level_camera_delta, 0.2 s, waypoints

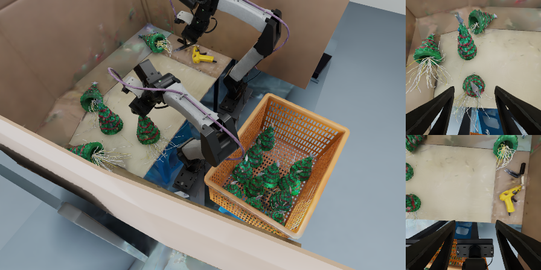R -53 697 918, -36 91 19, 45 0 89, 62. L -240 750 607, -57 77 28, 45 0 89, 63. Camera 968, 0 85 53, 100 0 0

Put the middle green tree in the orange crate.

R500500501500499500501 L500538510499499500499
